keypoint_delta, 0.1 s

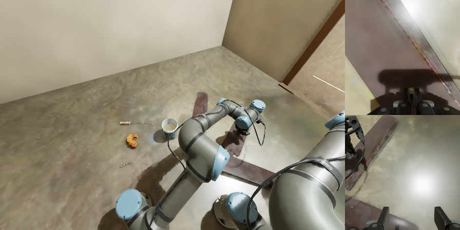R 709 591 292, 2 90 43, 100 0 -4, 64. L 473 896 542, 0 100 0, 40 0 -92, 9. Camera 944, -2 78 63, 100 2 0

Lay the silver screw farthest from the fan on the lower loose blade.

R500500500504500500495500500 L499511500497501508504501493
